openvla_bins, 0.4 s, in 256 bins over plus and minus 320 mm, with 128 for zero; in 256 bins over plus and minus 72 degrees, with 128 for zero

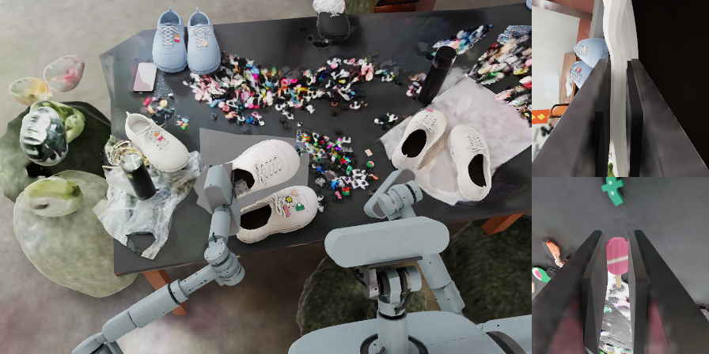R 334 54 1355, -6 7 100, -65 75 -9, 11. L -101 -21 1180, 1 -60 80, 27 77 57, 6. Camera 1244, 0 -50 -86

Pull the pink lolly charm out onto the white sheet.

140 147 127 105 129 148 0 128 128 128 128 128 128 0
